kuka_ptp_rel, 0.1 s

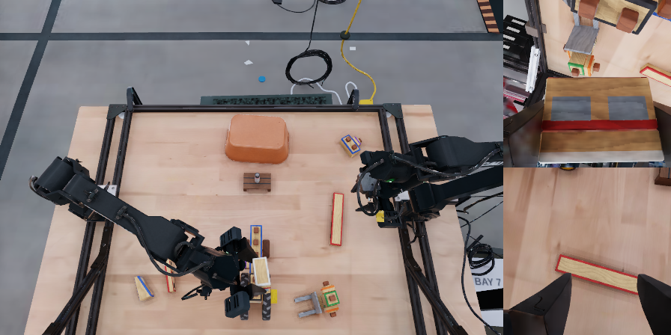R joints 5 52 54 -65 -1 -1, -21 -254 204, -5 46 -89, 99 11 0, 45. L joints -28 106 90 -29 -14 143, -205 -10 220, -11 -72 -69, 95 13 -29, 63. Camera -298 -4 1021, 41 1 -91, 0 -100 -1

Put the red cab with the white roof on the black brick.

R: GRIP(45.8)
L: PTP_REL {A1 -1.22, A2 0.74, A3 -0.24, A4 -0.11, A5 -1.92, A6 3.60}
L: GRIP(22.1)
